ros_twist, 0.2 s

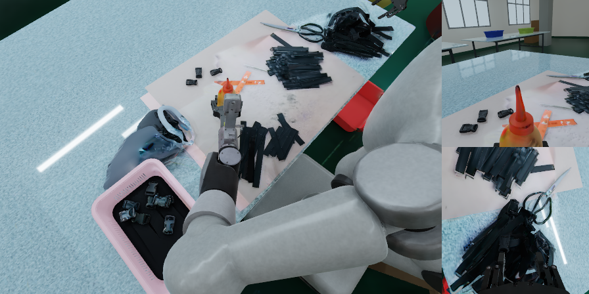R 292 -499 172, 46 37 -81, 88 -29 37, 45. L 450 94 78, 69 -68 -23, -71 -70 -4, 62. Camera 126 444 795, 28 -28 -92, -71 -70 0

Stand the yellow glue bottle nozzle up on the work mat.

right_twist: {linear: {x: 0.000, y: 0.000, z: 0.000}, angular: {x: 0.00, y: 0.00, z: 0.00}}
right_gripper: {position: 0.046}
left_twist: {linear: {x: 0.002, y: -0.001, z: -0.026}, angular: {x: 0.00, y: 0.00, z: 0.00}}
left_gripper: {position: 0.045}
